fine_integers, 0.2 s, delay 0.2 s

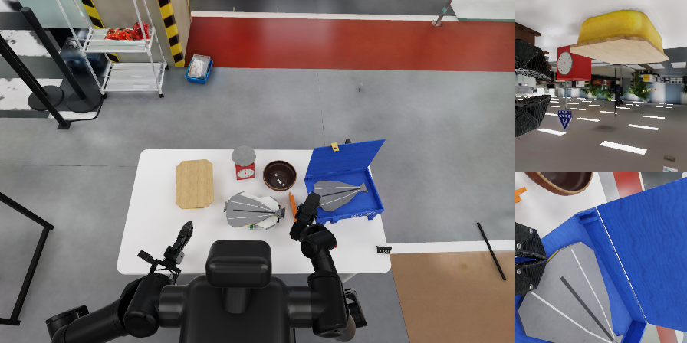R 485 -311 111, 72 -38 -58, -47 -88 -1, 0. L 355 218 145, 93 -37 0, 0 0 100, 20. Camera -88 -32 1374, 49 -2 -87, 0 -100 2
48454,-31115,11113,25286,-6428,13158,0,35511,21760,14485,13644,9229,9206,1976

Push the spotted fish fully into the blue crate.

48045,-30023,13582,25173,-6436,13087,0,35511,21760,14485,13662,9218,9221,2060
